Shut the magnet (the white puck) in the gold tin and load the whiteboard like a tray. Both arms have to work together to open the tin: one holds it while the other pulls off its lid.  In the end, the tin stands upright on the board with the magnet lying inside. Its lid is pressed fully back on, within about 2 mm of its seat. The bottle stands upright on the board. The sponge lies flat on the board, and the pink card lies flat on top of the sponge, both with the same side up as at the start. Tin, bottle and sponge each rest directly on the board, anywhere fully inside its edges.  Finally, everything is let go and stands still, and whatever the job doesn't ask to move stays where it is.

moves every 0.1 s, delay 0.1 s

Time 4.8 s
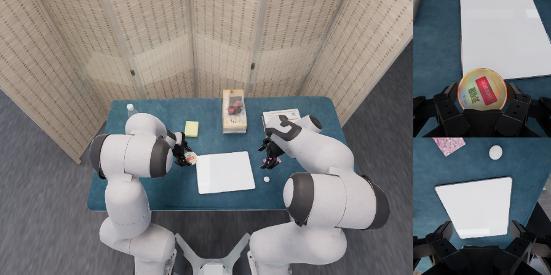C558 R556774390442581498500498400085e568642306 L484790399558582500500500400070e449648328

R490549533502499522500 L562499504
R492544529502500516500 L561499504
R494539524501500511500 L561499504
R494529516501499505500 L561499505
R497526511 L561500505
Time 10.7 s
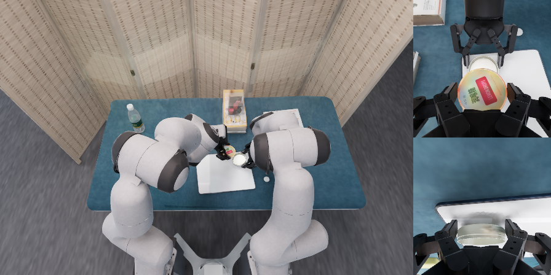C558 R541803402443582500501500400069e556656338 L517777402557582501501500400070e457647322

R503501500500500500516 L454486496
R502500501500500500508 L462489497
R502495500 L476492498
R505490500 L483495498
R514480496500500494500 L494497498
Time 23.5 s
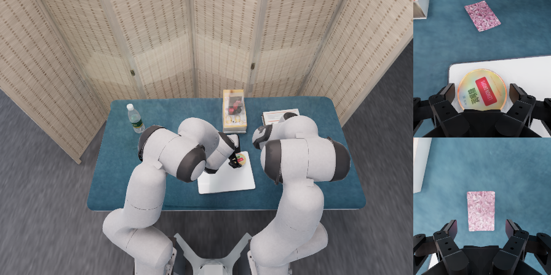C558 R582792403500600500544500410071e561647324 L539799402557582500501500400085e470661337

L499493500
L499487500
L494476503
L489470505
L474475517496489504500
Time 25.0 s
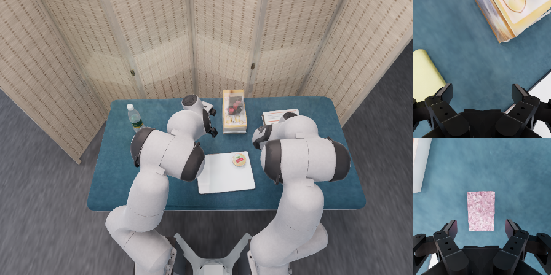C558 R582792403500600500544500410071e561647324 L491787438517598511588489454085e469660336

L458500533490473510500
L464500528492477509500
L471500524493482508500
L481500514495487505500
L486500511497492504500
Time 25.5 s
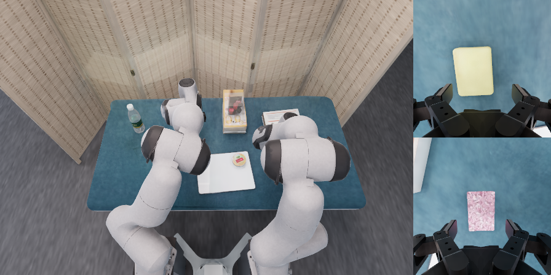C558 R582792403500600500544500410071e561647324 L474787452501600501600499492085e473669344

L494500504499496502500
L498501501
hold
hold
hold
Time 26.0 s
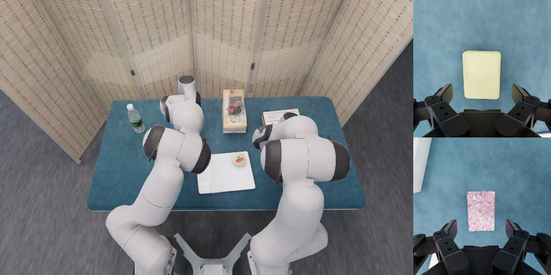C558 R582792403500600500544500410071e561647325 L472787453500600500600500496085e473672346

hold
hold
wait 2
R500504500 L500505500
R500508500 L500511500
R501517501 L500523501
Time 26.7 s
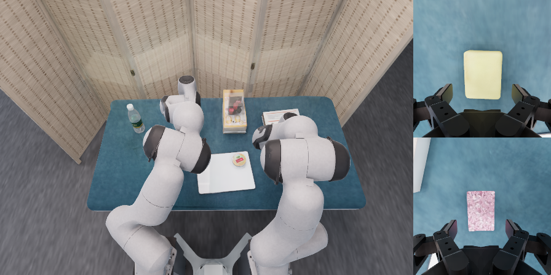C558 R582794402500600499544500410071e560648327 L472790453499600500600501496085e473674347

R502523502501499500500 L501530502
R502524502 L501532502
R502522502 L501528502
R501513502 L501518502
R501509501 L501511502
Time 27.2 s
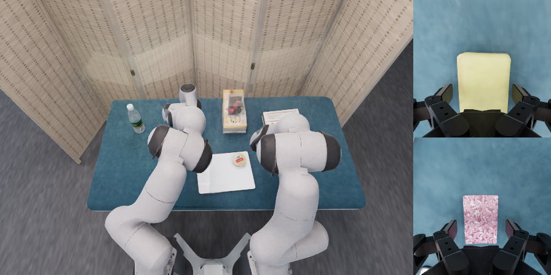C558 R583804403500600500545500411071e560653334 L471804453499600500600501496085e474679351

R500504501 L501503501500500499465
R500504501 L501500501500500499465
R501502501500500500491 L501500500500500499469
R501501500500500500491 L501500500500500499479
R500500500500500500485 L501500500500500499487
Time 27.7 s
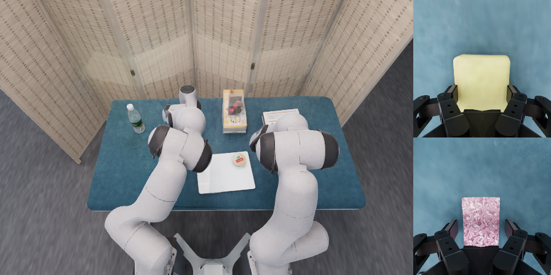C558 R583806403500600500545500411062e560654336 L471804453499600500600501496063e474681352

R500500500500500500491 L501500500500500499487
R500500500500500500479 L501500500500500499487
R500501500500500499486
R500501500500500499488
R500500499500500499491
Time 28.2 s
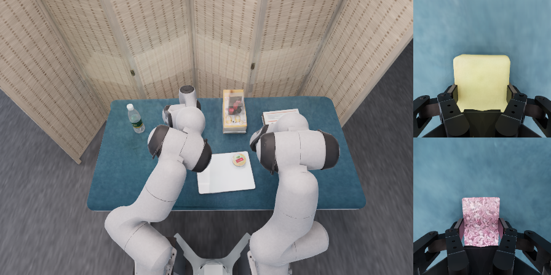C558 R583805403499600500545500411049e560654335 L472804453500600499600500496063e474681352

R500500499500500499491
R501500499500500500491
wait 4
R500492499 L500494499
R500484499 L500487499
R499471499 L505477491500505501490
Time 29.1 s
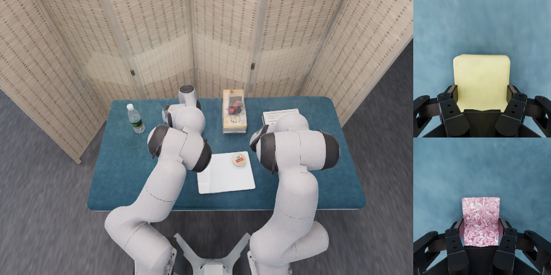C558 R583803403500600500545500411049e560652333 L472802453501600500600499496063e474678350

R498464499 L509473483500509501490
R499469499 L518481469500520501490
R499477499 L520491461500530501490
R500492499 L523500458501532501490
R499498499 L524501459501531500490
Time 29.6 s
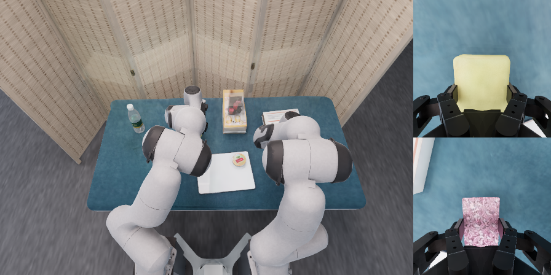C558 R583790403499600500545500411049e562646323 L482794438500600499589500455063e473666340

L523500460501531500490
L522500460500532501490
L523500460501532501490
L524501460501532500490
L523502460500532500490
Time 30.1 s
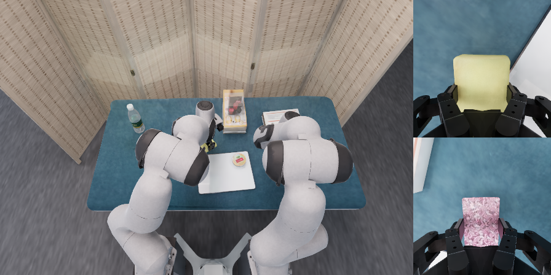C558 R583790403499600500545500411049e562646323 L496794416500600500546500411063e472657331

L522501460500531500490
L521503465501523500490
L519506466501515500490
L511516479500507501490
L506521490
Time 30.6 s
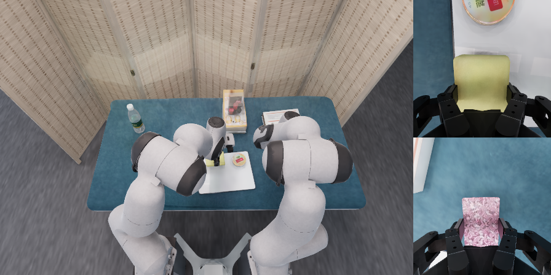C558 R583790403500600500545500411049e562646323 L507799397500600499510499401063e471653325

L500518501
L500512502
L501503502
hold
hold
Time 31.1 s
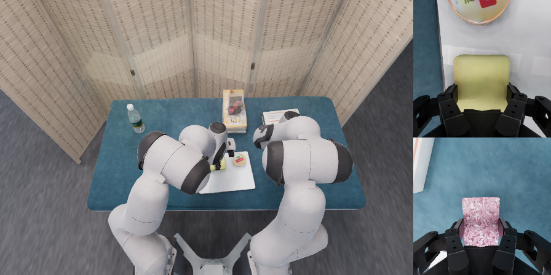C558 R583790403500600500545500411049e562646323 L507803397500600499510499401063e473656327

hold
hold
hold
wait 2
L500500500500500500522
L500499500500500500522
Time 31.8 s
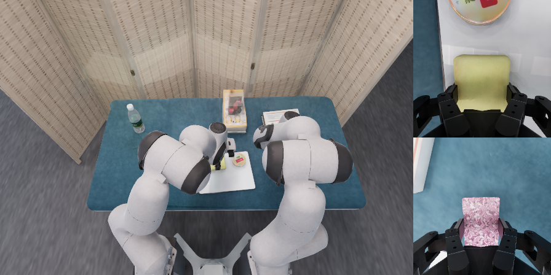C558 R583790403500600500545500411049e562646323 L507803398500600500511500401064e474656327

L500499500500500500521
L500499500500500500512
L500493500
L500487500
L494473499
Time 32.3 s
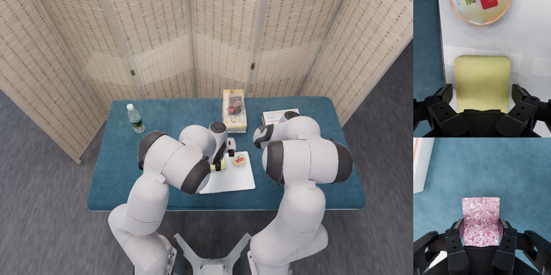C558 R583790403500600500545500411049e561646323 L507801398500600500511500401085e471654325

L487465497
R494500500 L465468495
R487500499500502500490 L448477495
R472500498500504500490 L435488494
R463500497500505500490 L437490495
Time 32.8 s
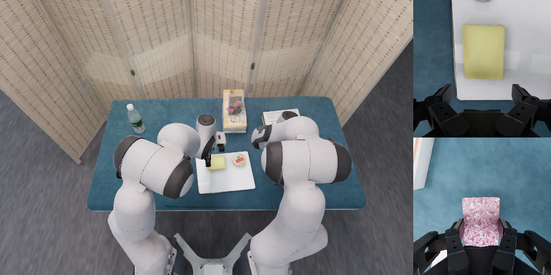C558 R577790403500600500542500409049e560646322 L488787397500600499511499401085e459645318

R450500496500507500490 L439492494
R443500496500509500490 L438492495
R438500495500509499490 L437491495
R437500496500509499490 L437491494501502500500
R438500496500509500490 L438492494
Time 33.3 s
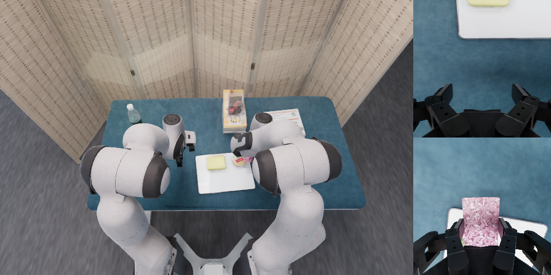C558 R547790400500600500527499404049e552645320 L454783395500600500510500400085e444641312

R438500497500509500490 L438492494
R439502497500510500490 L438491495500502500500
R440502497500509500490 L438491494
R449504497500506500490 L438492495
R458506498499504500490 L438492495499502500500
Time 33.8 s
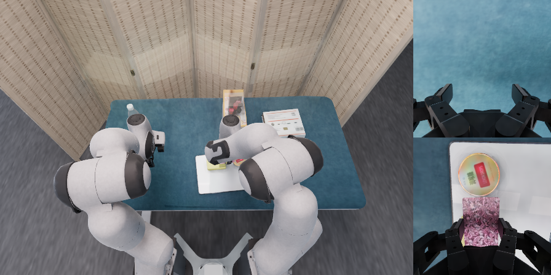C558 R514790398500600501512501401049e543647320 L421779392500600501508500400085e434639307

R475515500 L439492496
R487522501 L439492496
R497520500 L438493496500501500500
R499512500 L439493496500502500500
R499502501 L439493496
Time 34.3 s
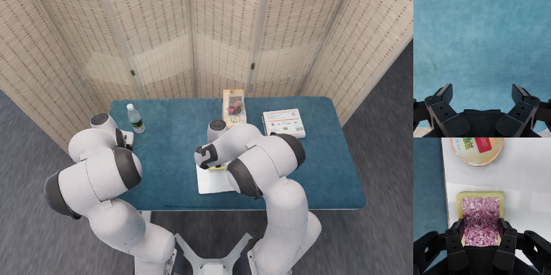C558 R507798398500600500510500401049e537651324 L387775390500600501506501400085e429640309

L439493496499501500500
L439493497
L439492498499502500500
L438493497
L438493497
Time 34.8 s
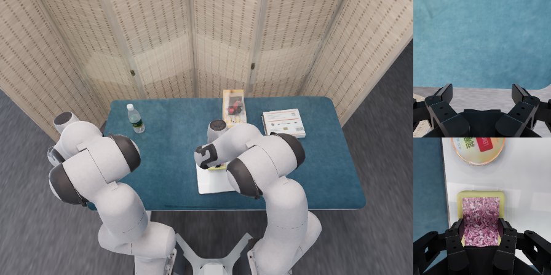C558 R507798398500600500510500401049e537652324 L354771387499600500503500400085e426644319

L440493497500501499500
L442493498
L452494499500502499500
L460495499
L475497501
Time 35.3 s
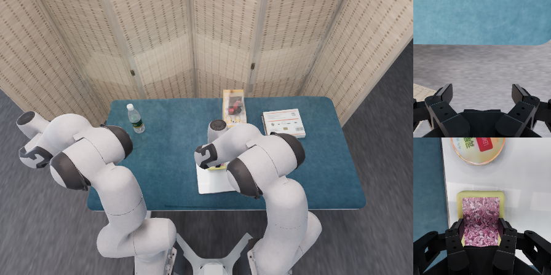C558 R507798398500600500510500401049e537652324 L325767385500600500501500400085e418651330

L482498500
L493500501
hold
hold
hold
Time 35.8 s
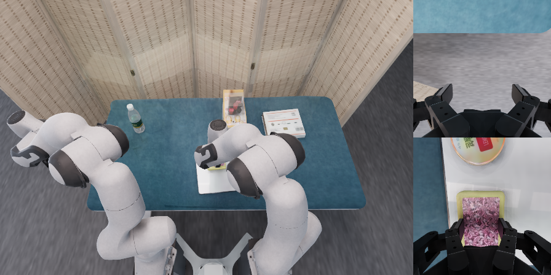C558 R507798398500600500510500401049e537652324 L321767386500600500501500400085e415654332

hold
hold
R500500500500500500515 L505496504
R500500500500500500515 L509492508
R500499500500500500515 L520482518500500500495
R500499500500500500507 L527476524499500500495
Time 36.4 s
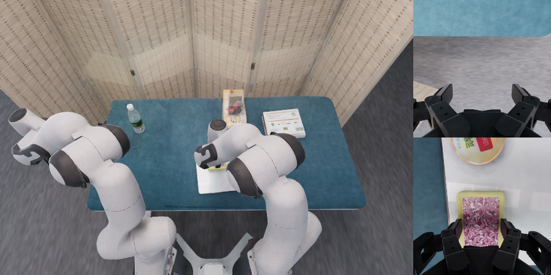C558 R507798398500600500510500401064e537651324 L325764390500600501501501400083e417652331

R500493499 L535469531499500500493
R500487499 L537467534
R507473498 L538469536499500501492
R514465497 L539472536
R535467494 L541478539499500500493
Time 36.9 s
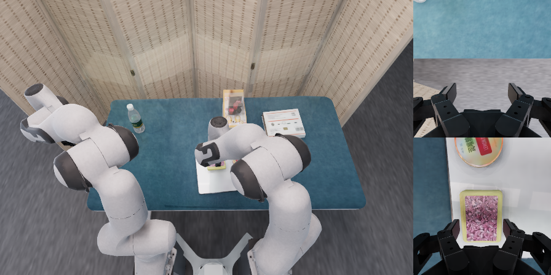C558 R509789398499600500511500401064e542648319 L345748409500600500501500400072e425649328

R551474491 L542481540
R564485489 L541487541500500501492
R563486489 L541493542499500501495
R561487489 L543498542499500500494
R562487490 L543499543
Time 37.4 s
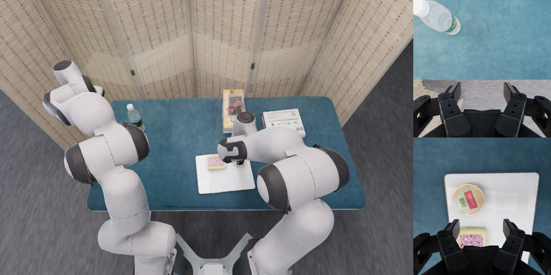C558 R540779394500600500510500401064e558640307 L368742431500600500500500400061e431651333

R562487490 L543500543
R560487490 L543500544
R549489491 L538500540
R540491492 L533499535
R525495495 L521498522
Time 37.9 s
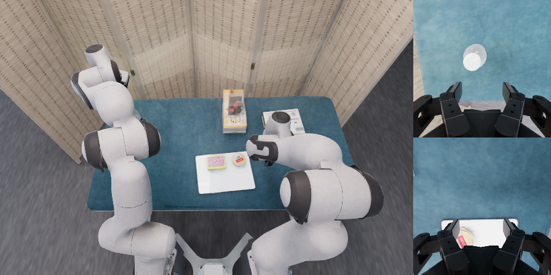C558 R570772389500600500510500401064e568638298 L391742454500600500500500400060e435658343

R518497496 L513499515
R507499498 L504500506
R502499498 L501500502
R499500499
hold
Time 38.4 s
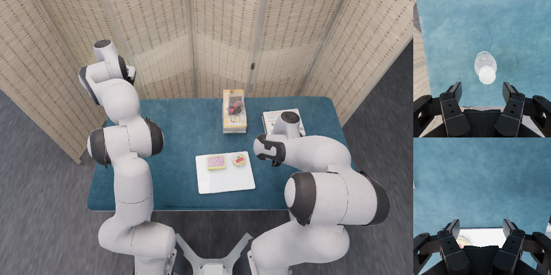C558 R573772389500600500511500401064e570638296 L393742456500600500500500400060e436660346

hold
hold
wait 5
L501503498
L503506496
L505515494
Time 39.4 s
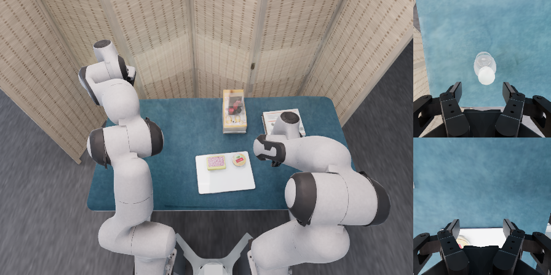C558 R573772389500600500510500401064e570638296 L394743456501600499500499400060e436660346

L506521494
L504523496
L501521499
L499513501
L499510502
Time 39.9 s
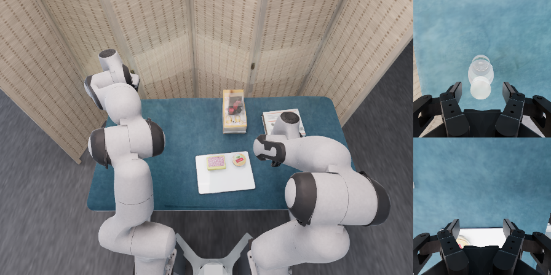C558 R573772389500600500510500401064e570638296 L396753453500600499501499400060e437660345

L499503502501500500460
L499501501500500500460
L500500500500500500460
L500500500500500500469
L500500501500500500479
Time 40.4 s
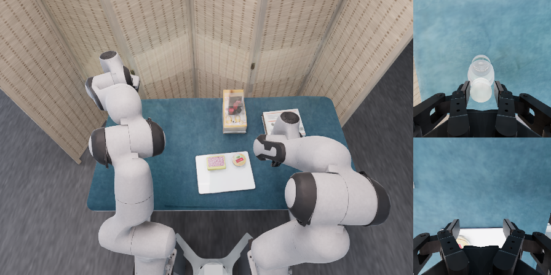C558 R573772389500600500510500401064e570638296 L396754454500600499501499400029e437660346

L500500501500500500486
L500500501500500500486
L500500501500500500486
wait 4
L500493499
L500486499
L512480490
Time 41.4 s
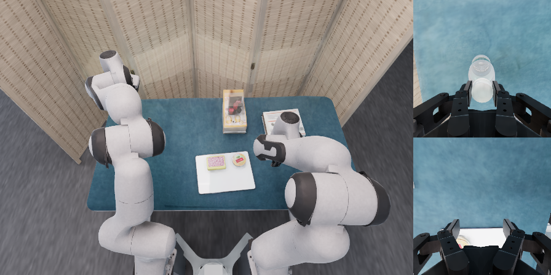C558 R573772389500600500510500401064e570638296 L396752454501600500501500400029e438658343

L522479480
L538488467
L545495460
L549502456
L549501456
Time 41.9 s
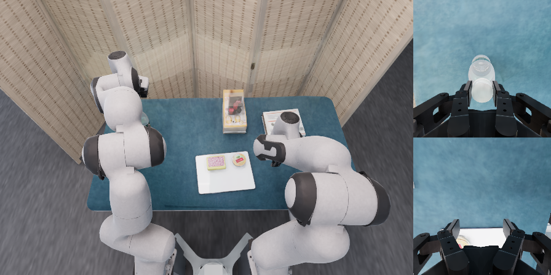C558 R573772389500600500510500401064e570638296 L416746438501600499501499400029e440648328

L548500457
L549500457
L549500457
L549500457
L549500457
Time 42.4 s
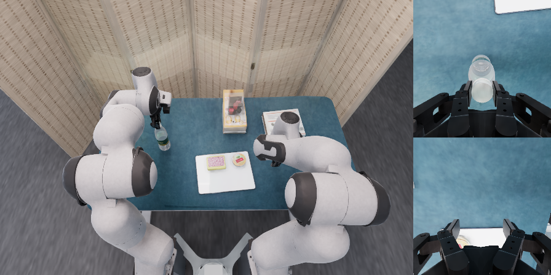C558 R573772389500600500510500401064e570638296 L442746416501600499501499400029e438639306

L549501458
L549501458
L549500458
L549500458
L549500458
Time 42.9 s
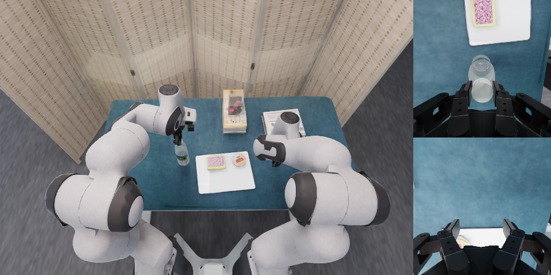C558 R573772389500600500510500401064e570638296 L469746394501600499501499400029e433637291

L549500458
L549500458
L544501463
L538503467
L525510478
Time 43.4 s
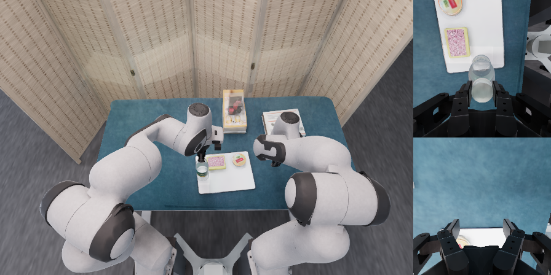C558 R573772389500600500510500401064e570638296 L494746374500600499501499400029e432637284

L516517485
L506517495
L503512499
L501505501
L500504500
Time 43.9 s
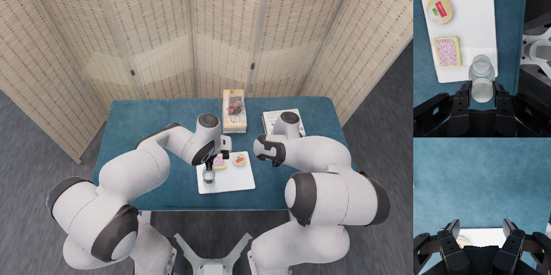C558 R573772389500600500510500401064e570638296 L498753370500600499501499400029e434637285

L500504500
L500503500
L500503499
L500503499
L500503499
L499502499
L499502499
L499502499
L499502499501501501531
L499502499501501501531
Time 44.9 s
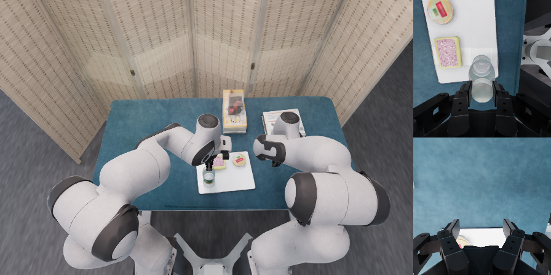C558 R573772389500600500510500401064e570638296 L498753371500600499501499400030e434637285

L499502499500500500530
L500500501500500500521
L500499501500500500511
L501499500
L500493499
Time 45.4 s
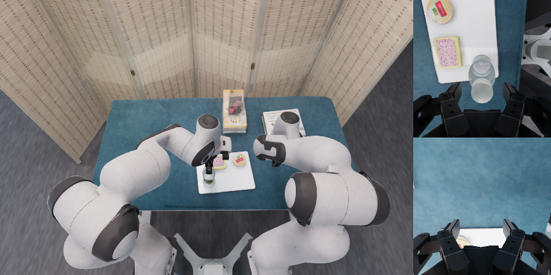C558 R573772389500600500510500401064e570638296 L498753370500600500501500400060e434637284

L500487499
L496474500
L492466499
L471469499
L454478499
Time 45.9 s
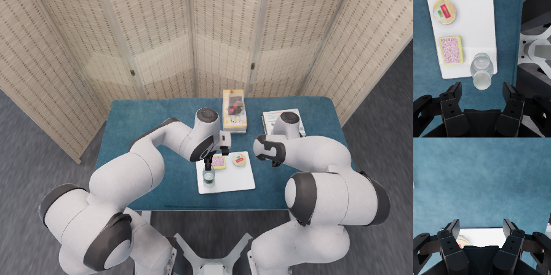C558 R573772389500600500510500401064e570638296 L494741370500600500501500400060e429638278

L449492500
L459497499
L474500498
L482499499
L492499499
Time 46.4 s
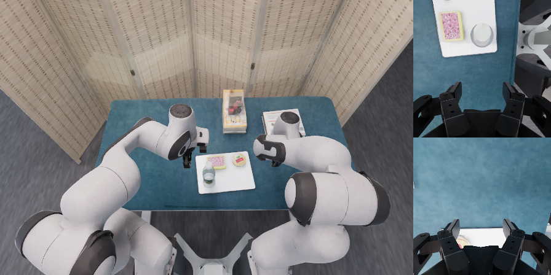C558 R573772389500600500510500401064e570638296 L475738370500600500501500400060e423641268

L497500499
L500500499
hold
hold
hold
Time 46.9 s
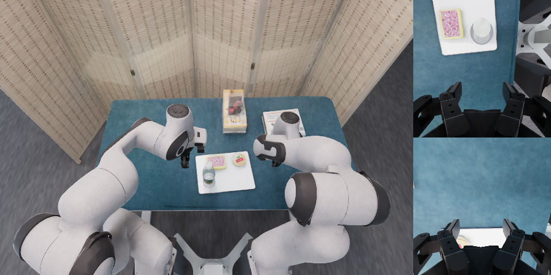C558 R573772389500600500510500401064e570638296 L474738370500600500501500400060e422641267

hold
hold
hold
hold
hold
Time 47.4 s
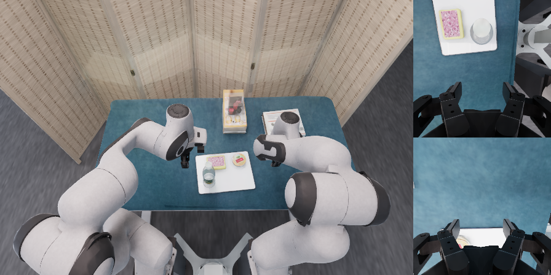C558 R573772389500600500510500401064e570638296 L474738370500600500501500400060e422641267

hold
hold
hold
hold
hold
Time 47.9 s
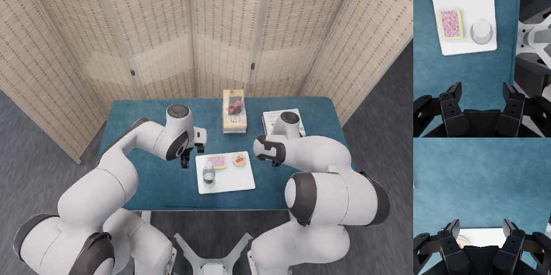C558 R573772389500600500510500401064e570638296 L474738370500600500501500400060e422641267

done
